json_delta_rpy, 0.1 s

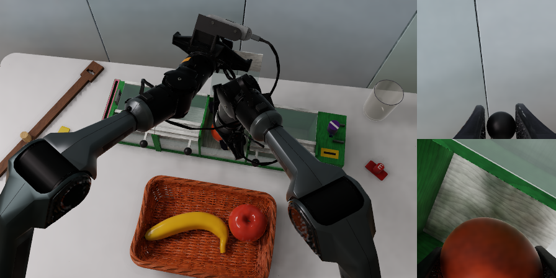R 436 -20 76, 21 10 -97, -89 -40 -23, 59. L 581 2 220, 87 -26 -42, -29 -96 -2, 18. Camera 20 -35 939, 41 5 -91, 12 -99 0

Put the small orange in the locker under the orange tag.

{"right": {"position": {"x": 0.4, "y": 0.3, "z": -2.0}, "rotation": {"roll": 0.1, "pitch": -0.2, "yaw": 0.0}, "grip": 0.48}, "left": {"grip": 0.11}}
